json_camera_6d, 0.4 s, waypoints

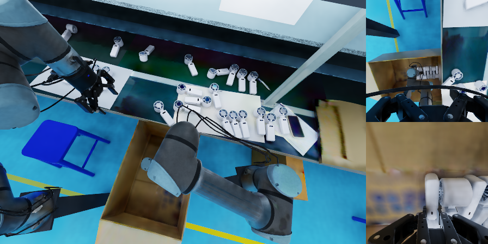R -85 384 1061, 41 46 79, 22 -89 40, 25. L -280 -71 542, 19 48 86, 30 -86 42, 87. Camera 769, 6 -42 -90
{"right": {"position": [-0.085, 0.384, 1.061], "rotation": [-0.882, -0.011, 0.472, 0.225, -0.889, 0.399], "gripper": 0.025}, "left": {"position": [-0.280, -0.071, 0.542], "rotation": [-0.934, -0.180, 0.307, 0.302, -0.858, 0.415], "gripper": 0.087}}

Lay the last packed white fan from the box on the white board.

{"right": {"position": [-0.079, 0.314, 0.929], "rotation": [-0.886, -0.023, 0.463, 0.180, -0.937, 0.299], "gripper": 0.000}, "left": {"position": [-0.280, -0.070, 0.542], "rotation": [-0.935, -0.180, 0.307, 0.302, -0.858, 0.415], "gripper": 0.088}}
